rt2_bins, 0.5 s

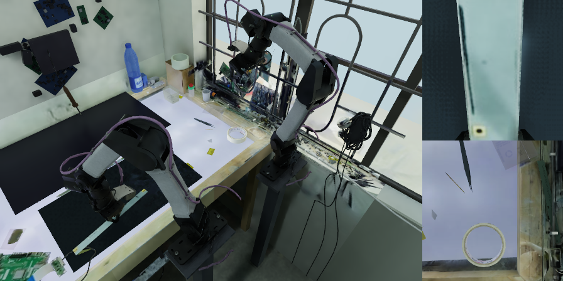R 277 -264 314, 46 0 -89, 2 -100 1, 90. L 262 376 16, -4 -1 -100, -99 -16 4, 22. Camera -330 493 856, 52 -51 -69, -70 -72 0

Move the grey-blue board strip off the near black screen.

0 128 128 128 128 128 128 0 127 128 128 128 129 128 213
